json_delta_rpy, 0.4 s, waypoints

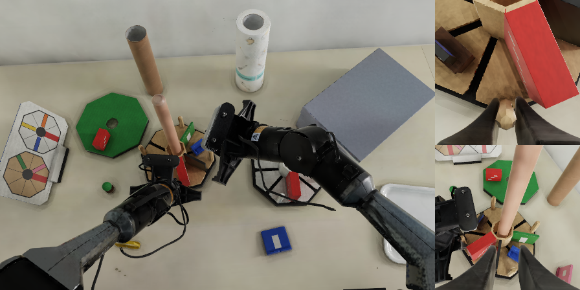R 341 32 257, 39 64 -66, 90 -41 13, 20. L 301 138 54, 38 -6 -92, -13 -99 1, 13. Camera 70 22 865, 39 0 -92, -5 -100 -2

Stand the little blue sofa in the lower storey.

{"right": {"position": {"x": -0.5, "y": 0.5, "z": 1.1}, "rotation": {"roll": 0.2, "pitch": -0.1, "yaw": 0.1}}, "left": {"position": {"x": 2.8, "y": -14.5, "z": 1.1}, "rotation": {"roll": 0.1, "pitch": -1.0, "yaw": 7.7}, "grip": 0.28}}
